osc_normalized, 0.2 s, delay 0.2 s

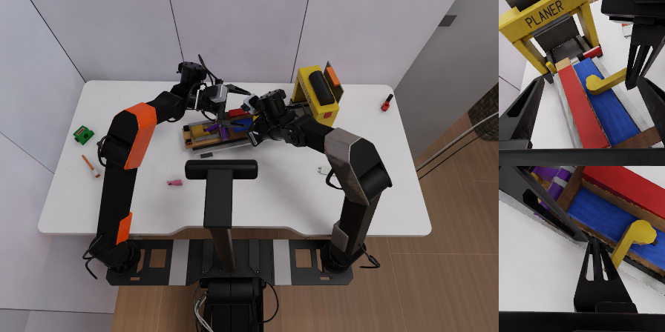R 345 -59 130, 49 48 -73, 69 -73 -1, 0. L 391 -44 166, -4 -97 -26, -94 12 -31, 96. Camera -178 -37 896, 46 -2 -89, -1 -100 2

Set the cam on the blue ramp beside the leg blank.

[-0.002, -0.003, -0.021, 0.000, 0.000, 0.000, 1.00, 0.000, 0.000, 0.000, 0.000, 0.000, 0.000, -1.00]
